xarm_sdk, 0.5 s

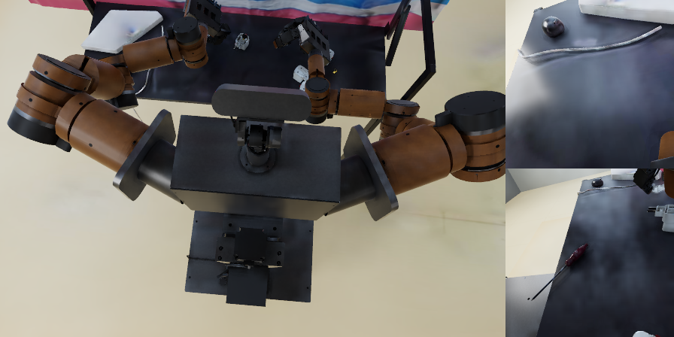R 508 -50 122, -7 82 -57, -63 40 67, 75, tips -95 -69 153, -120 -146 156, -97 -166 152, -37 -90 43, -19 -109 36. L 587 266 44, -13 40 -91, 85 51 10, 54, tips -93 71 151, -115 138 150, -80 144 150, -36 90 44, -19 109 34. Camera -296 -2 1281, 27 1 -96, 8 -100 1
right.set_servo_cartesian([507.7, -50.3, 122.1, 130.3, 29.0, -152.6])
right.set_gripper_position(425)
right.move_thumb(-94.8, -68.7, 153.5)
right.move_index(-120.4, -146.2, 155.9)
right.move_middle(-96.8, -165.8, 152.1)
right.move_ring(-36.9, -90.1, 43.3)
right.move_little(-18.7, -109.0, 35.8)
left.set_servo_cartesian([587.2, 265.6, 43.8, 173.8, -24.1, 123.3])
left.set_gripper_position(303)
left.move_thumb(-92.8, 70.9, 151.5)
left.move_index(-114.8, 138.5, 150.1)
left.move_middle(-79.8, 144.2, 150.4)
left.move_ring(-36.2, 90.1, 43.9)
left.move_little(-18.7, 109.4, 34.2)

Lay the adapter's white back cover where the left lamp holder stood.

right.set_servo_cartesian([515.1, -195.8, 88.7, 168.2, 17.6, -148.3])
right.set_gripper_position(418)
right.move_thumb(-94.2, -68.8, 153.3)
right.move_index(-120.5, -146.3, 155.9)
right.move_middle(-96.5, -165.4, 152.1)
right.move_ring(-37.1, -90.2, 43.0)
left.set_servo_cartesian([587.3, 265.6, 43.9, 173.8, -24.1, 123.4])
left.set_gripper_position(296)
left.move_thumb(-93.2, 70.9, 151.5)
left.move_index(-114.5, 138.1, 150.2)
left.move_middle(-80.1, 144.6, 150.5)
left.move_ring(-36.6, 90.5, 43.3)
left.move_little(-18.9, 109.6, 34.1)
